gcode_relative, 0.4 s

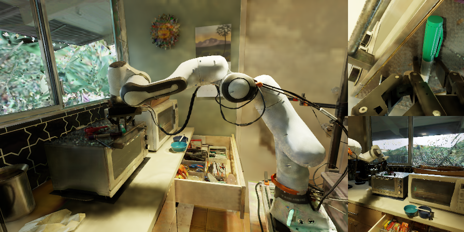R 783 53 267, 31 -34 -89, 74 67 1, 30. Camera 203 765 517, 36 -90 -23, -93 -36 -4

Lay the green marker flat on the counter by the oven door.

G91 G1 X-0.3 Y-0.2 Z-0.4 A0.0 B0.0 C0.0 S31.2
